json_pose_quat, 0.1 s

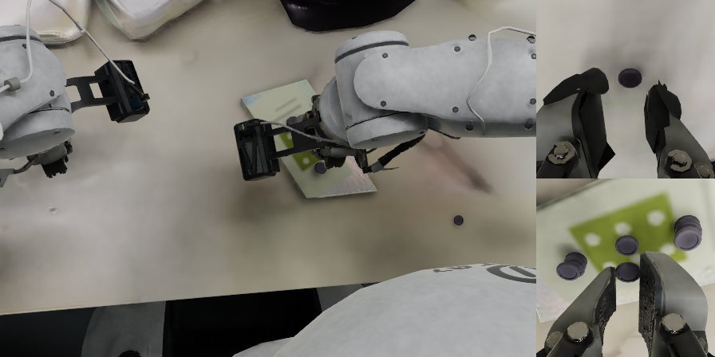R 304 -37 39, 0 0 -100, 98 18 0, 13. L 295 300 27, 1 -1 -100, -94 -35 0, 20. Camera 139 196 842, 14 -20 -97, -3 -98 20
{"right": {"position": [0.304, -0.037, 0.039], "rotation": [0.002, 0.641, 0.767, -0.002], "gripper": 0.013}, "left": {"position": [0.295, 0.300, 0.027], "rotation": [0.002, 0.821, -0.571, 0.005], "gripper": 0.020}}

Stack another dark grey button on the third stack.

{"right": {"position": [0.303, -0.035, 0.035], "rotation": [0.001, 0.641, 0.767, -0.002], "gripper": 0.008}, "left": {"position": [0.294, 0.298, 0.020], "rotation": [0.002, 0.821, -0.571, 0.003], "gripper": 0.019}}
